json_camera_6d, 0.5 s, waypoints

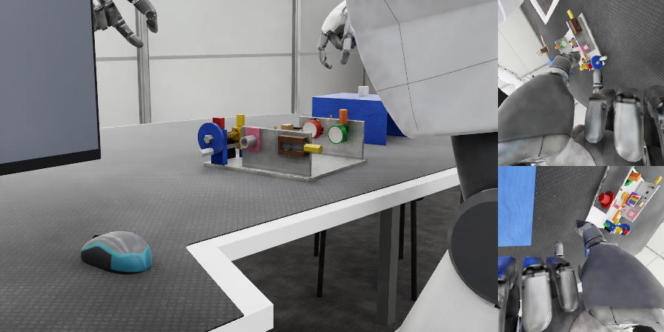R 222 -259 1518, 2 99 -12, 56 -11 -82, 39, tips -54 -72 197, -51 -120 197, -28 -79 94, -8 -80 88, 11 -86 81. L -169 -211 984, 66 72 22, -63 37 68, 33, tips -50 78 191, -49 121 192, -26 85 90, -5 87 85, 13 92 75. Camera 251, 0 -98 -20
{"right": {"position": [0.222, -0.259, 1.518], "rotation": [0.829, 0.050, 0.557, 0.559, -0.107, -0.822], "gripper": 0.039, "thumb": [-0.054, -0.072, 0.197], "index": [-0.051, -0.120, 0.197], "middle": [-0.028, -0.079, 0.094], "ring": [-0.008, -0.080, 0.088], "little": [0.011, -0.086, 0.081]}, "left": {"position": [-0.169, -0.211, 0.984], "rotation": [-0.409, 0.585, -0.701, -0.634, 0.371, 0.679], "gripper": 0.033, "thumb": [-0.050, 0.078, 0.191], "index": [-0.049, 0.121, 0.192], "middle": [-0.026, 0.085, 0.090], "ring": [-0.005, 0.087, 0.085], "little": [0.013, 0.092, 0.075]}}

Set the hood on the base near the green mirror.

{"right": {"position": [0.304, -0.233, 1.607], "rotation": [0.929, -0.072, 0.363, 0.370, 0.178, -0.912], "gripper": 0.041, "thumb": [-0.054, -0.073, 0.197], "index": [-0.051, -0.120, 0.197], "middle": [-0.028, -0.079, 0.094], "ring": [-0.008, -0.080, 0.088], "little": [0.011, -0.086, 0.081]}, "left": {"position": [-0.169, -0.211, 0.984], "rotation": [-0.409, 0.584, -0.701, -0.634, 0.371, 0.679], "gripper": 0.036, "thumb": [-0.050, 0.079, 0.191], "index": [-0.049, 0.120, 0.192], "middle": [-0.026, 0.085, 0.090], "ring": [-0.005, 0.087, 0.085], "little": [0.013, 0.092, 0.075]}}
